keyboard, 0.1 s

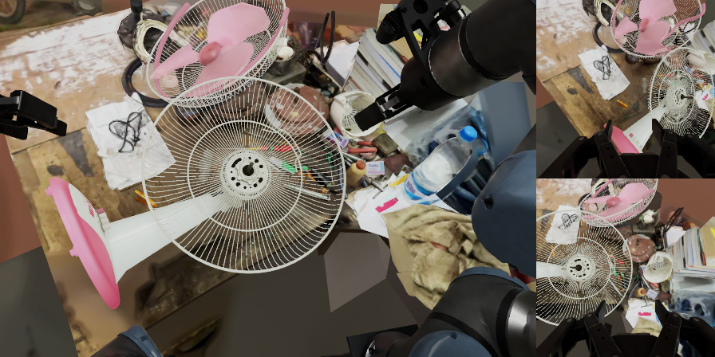R 210 387 365, -13 91 39, 83 -12 54, 82. L -319 408 312, 26 91 33, 97 -25 -6, 68. Camera 746, 6 86 51, 100 -7 0

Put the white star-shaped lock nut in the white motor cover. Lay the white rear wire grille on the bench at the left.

R> a24 f13 s3 k1 q5 l2 x6 L> d15 f12 w11 k1 e2 l3 x16
